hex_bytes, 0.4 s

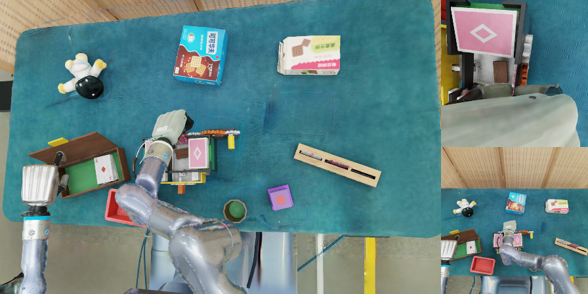R -287 815 119, -14 97 -21, -14 19 97, 0, tips -2 98 101, -19 116 134, -25 92 89, -46 87 89, -60 89 72. L -599 748 25, 24 90 35, 14 -39 91, 40, tips 27 92 117, 48 135 134, 43 85 81, 56 87 66, 71 88 55. Camera 906, -19 98 10, 98 19 0

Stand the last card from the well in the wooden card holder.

87473D53C800800800FFF8008008008008008008008008008008008008008008008008008008008008009F4800800800800800800800800800800800800800800800
